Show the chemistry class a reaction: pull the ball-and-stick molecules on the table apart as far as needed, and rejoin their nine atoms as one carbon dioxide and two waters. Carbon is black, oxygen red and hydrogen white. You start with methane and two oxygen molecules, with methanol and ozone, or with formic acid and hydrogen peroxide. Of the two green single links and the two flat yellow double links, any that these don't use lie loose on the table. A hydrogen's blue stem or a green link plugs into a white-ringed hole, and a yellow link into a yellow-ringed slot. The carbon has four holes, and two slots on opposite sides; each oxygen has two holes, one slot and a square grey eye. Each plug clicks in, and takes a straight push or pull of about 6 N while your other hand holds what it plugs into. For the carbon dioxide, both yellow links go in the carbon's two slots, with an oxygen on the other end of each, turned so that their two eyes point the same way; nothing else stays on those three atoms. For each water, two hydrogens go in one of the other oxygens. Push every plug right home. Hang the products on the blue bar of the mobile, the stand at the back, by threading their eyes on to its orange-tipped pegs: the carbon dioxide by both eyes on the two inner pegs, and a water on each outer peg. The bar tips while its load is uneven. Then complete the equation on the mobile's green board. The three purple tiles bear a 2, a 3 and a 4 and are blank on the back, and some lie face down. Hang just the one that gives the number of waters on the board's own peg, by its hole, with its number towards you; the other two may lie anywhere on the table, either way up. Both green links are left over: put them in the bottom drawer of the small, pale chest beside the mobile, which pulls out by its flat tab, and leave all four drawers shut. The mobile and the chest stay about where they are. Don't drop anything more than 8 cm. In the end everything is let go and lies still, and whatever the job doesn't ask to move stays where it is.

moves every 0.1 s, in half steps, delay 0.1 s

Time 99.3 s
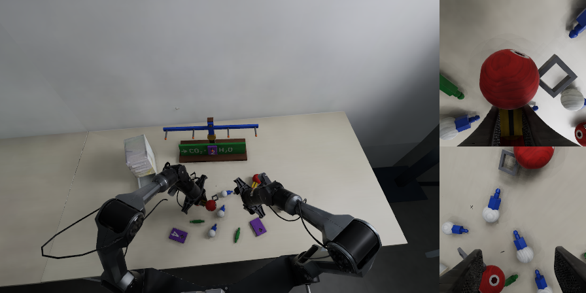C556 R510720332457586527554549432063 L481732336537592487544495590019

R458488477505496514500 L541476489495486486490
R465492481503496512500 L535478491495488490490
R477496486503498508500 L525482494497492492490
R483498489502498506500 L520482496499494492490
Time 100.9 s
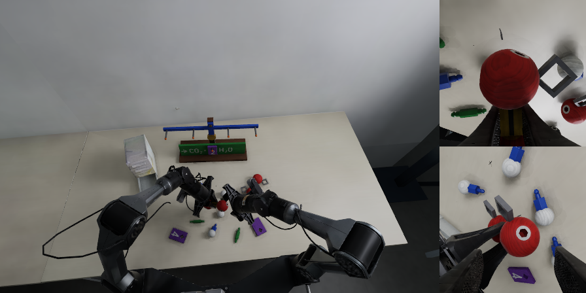C556 R499716326446579528552558437063 L490728333548587486533496594019

L502494500
hold
hold
hold
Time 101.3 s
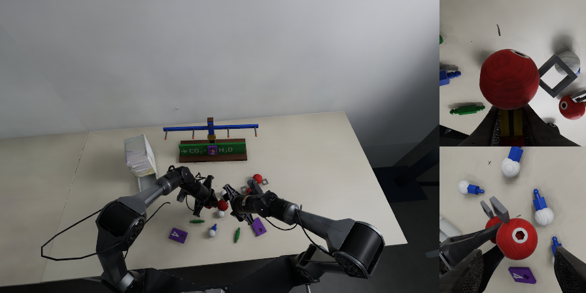C556 R499716326446579529552558437063 L491728333549586487533496594019

hold
R492512505
R485524509502498500500
R483530511
R485532511
R487528509
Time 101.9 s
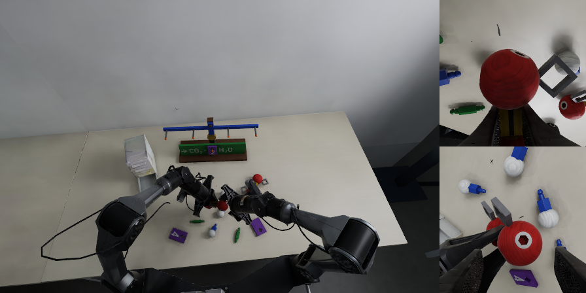C556 R497719327445578529552559438063 L491728333549586487533496594019

R491522507500498500500
R492520505
R492520505
R492522505
